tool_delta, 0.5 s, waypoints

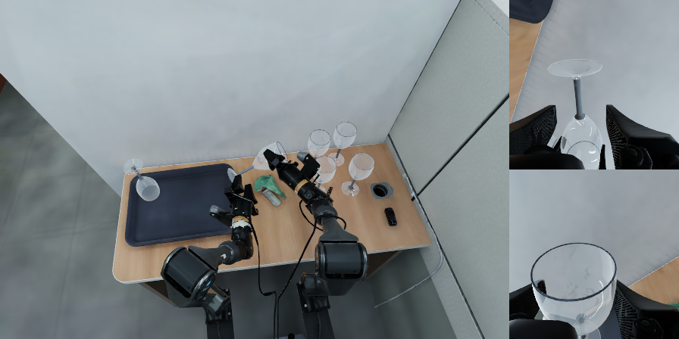R 41 811 563, -55 12 82, 45 87 18, 75. L -60 853 492, 1 5 100, -50 -86 5, 55. Camera 1047, -2 84 54, 100 3 0

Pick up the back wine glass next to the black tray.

R501494499502501501489 L500500501500500501501
